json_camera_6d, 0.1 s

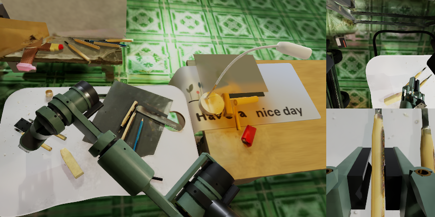R -388 90 668, -56 21 80, 45 -74 50, 11. L -583 81 284, -15 48 86, -14 -87 46, 75. Camera 703, 16 -49 -86
{"right": {"position": [-0.388, 0.090, 0.668], "rotation": [-0.696, -0.642, -0.320, 0.450, -0.738, 0.502], "gripper": 0.011}, "left": {"position": [-0.583, 0.081, 0.284], "rotation": [-0.978, 0.055, -0.200, -0.144, -0.875, 0.463], "gripper": 0.075}}

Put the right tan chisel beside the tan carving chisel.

{"right": {"position": [-0.388, 0.090, 0.668], "rotation": [-0.696, -0.642, -0.320, 0.450, -0.738, 0.502], "gripper": 0.000}, "left": {"position": [-0.583, 0.081, 0.284], "rotation": [-0.978, 0.055, -0.200, -0.144, -0.875, 0.463], "gripper": 0.075}}
